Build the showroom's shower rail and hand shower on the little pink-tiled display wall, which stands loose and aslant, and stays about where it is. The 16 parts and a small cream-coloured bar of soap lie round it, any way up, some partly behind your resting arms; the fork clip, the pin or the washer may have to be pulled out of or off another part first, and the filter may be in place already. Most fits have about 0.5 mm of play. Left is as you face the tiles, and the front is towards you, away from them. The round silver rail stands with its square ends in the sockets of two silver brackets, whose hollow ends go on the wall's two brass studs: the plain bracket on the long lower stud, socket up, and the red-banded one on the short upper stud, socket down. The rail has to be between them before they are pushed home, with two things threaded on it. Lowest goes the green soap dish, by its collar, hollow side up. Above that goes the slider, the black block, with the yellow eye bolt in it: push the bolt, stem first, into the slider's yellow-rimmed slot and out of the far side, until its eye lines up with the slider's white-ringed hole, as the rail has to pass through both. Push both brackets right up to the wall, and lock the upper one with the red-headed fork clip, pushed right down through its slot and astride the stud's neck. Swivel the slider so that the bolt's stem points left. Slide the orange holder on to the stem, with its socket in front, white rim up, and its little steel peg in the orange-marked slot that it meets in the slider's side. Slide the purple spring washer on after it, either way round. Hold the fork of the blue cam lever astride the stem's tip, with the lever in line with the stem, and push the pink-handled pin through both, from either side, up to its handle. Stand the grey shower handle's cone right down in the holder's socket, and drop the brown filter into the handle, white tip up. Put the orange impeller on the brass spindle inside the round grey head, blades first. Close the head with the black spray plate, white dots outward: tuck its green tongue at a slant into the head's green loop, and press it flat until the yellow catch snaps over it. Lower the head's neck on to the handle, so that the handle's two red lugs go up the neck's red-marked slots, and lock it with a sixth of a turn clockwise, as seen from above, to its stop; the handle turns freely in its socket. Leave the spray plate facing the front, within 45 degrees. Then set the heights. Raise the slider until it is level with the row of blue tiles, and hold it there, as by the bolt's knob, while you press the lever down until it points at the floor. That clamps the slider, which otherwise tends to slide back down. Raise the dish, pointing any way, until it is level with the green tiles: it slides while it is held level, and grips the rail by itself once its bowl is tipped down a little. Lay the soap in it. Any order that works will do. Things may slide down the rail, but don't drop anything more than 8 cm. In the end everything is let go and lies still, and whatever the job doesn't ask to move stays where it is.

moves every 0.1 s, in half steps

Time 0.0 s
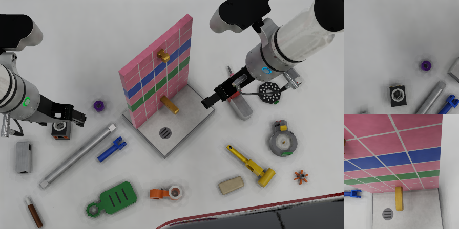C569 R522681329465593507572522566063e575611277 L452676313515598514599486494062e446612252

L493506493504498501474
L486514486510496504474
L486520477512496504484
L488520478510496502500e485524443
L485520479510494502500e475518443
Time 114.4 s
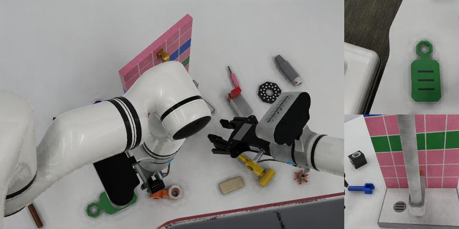C569 R522696316436567538561513578035e612606264 L486698292480598494451495587026e461593273

L501506496e513492504
L503504496496502501500e513490506
L500502498
L498504500498502502500
L501506496496504499500
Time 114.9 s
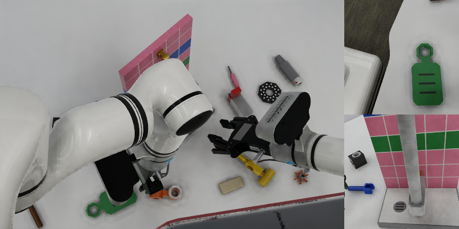C569 R522696316436567538561513578035e612606264 L485699291479597491452497588026e464592273

L501504496
L501504496498502502500
L499504496
L501504496496502501500
L501504496
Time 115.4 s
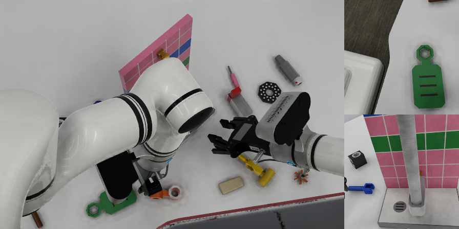C569 R522696316436567538561513578035e612606264 L484700291478597489454499589026e466593273

L501504496498502502500
L501504494
Le510492504
Le508492503
L503498505
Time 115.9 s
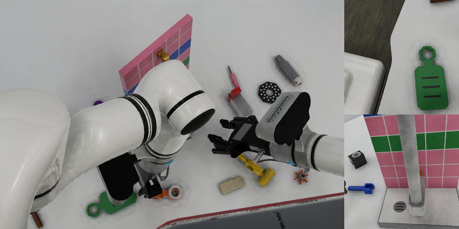C569 R522696316436567538561513578035e612606264 L484701290477597488455500589026e467592273

hold
hold
hold
hold
L489500494498500500532
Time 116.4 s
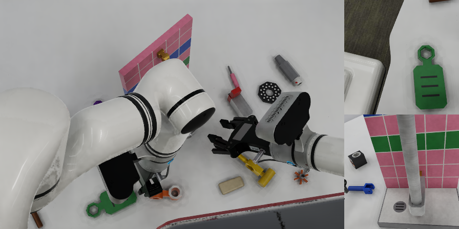C569 R522696316436567538561513578035e612606264 L484700290477597489455500589031e467592273

L477500490498500500532
L469498489500500500521
L469498489500500500505
L471498489
L471500491
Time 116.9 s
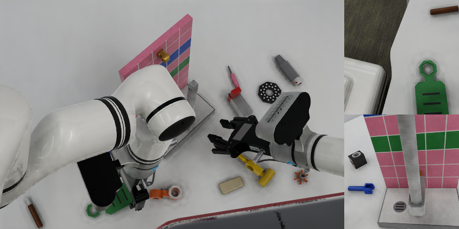C569 R522696316436567538561513578035e612606264 L478700287478597488455501589058e459592274

L473502489
L475504490
L479502492
L483506495
L485510495e488518488
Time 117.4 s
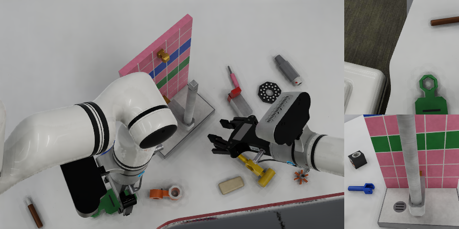C569 R522696316436567538561513578035e612606264 L473701285477597488455500589058e453592273

L489512494e490520486
L489512490
L495508493
L497508495
L498510498
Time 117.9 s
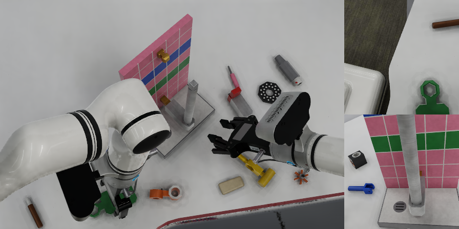C569 R522696316436567538561513578035e612606264 L471703284477597488455501589058e452595271

L498512498
L498510498
L498508498
L498508498
L500508498
